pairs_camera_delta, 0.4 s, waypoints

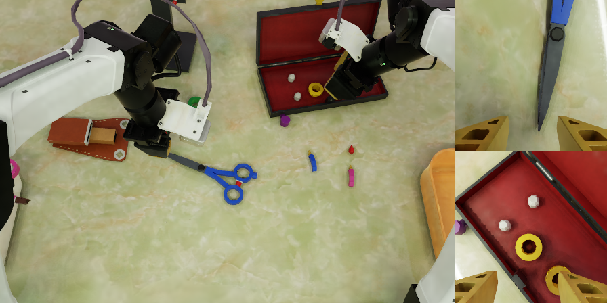R 208 -143 772, -47 15 87, 48 -78 40, 46. L -108 -23 725, 20 45 87, -26 88 -40, 36. Camera 707, 4 -42 -91

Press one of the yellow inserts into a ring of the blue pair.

R: position x=-17 y=+4 z=+29 rotation rx=-6.8 ry=+11.8 rz=-6.1 grip=-1 | L: position x=+0 y=+0 z=+0
